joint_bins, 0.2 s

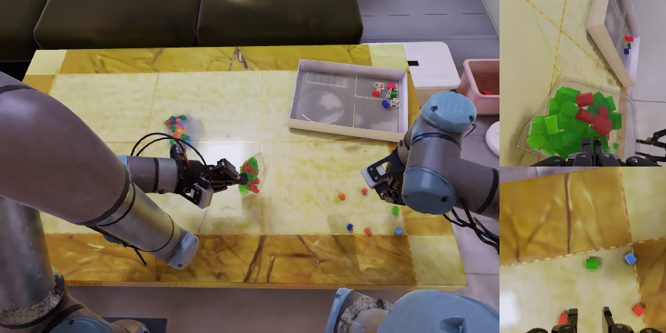R joints 69 -101 138 -127 -88 -100, 359 -288 89, 0 4 -100, -99 17 0, 25. L joints 62 -62 147 -224 -129 -241, 384 56 106, 21 -84 -50, 12 -49 87, 4. Camera 1 -1 857, 49 5 -87, 2 -100 -4

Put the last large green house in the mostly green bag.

126 129 129 126 128 126 75 128 128 128 128 128 128 0
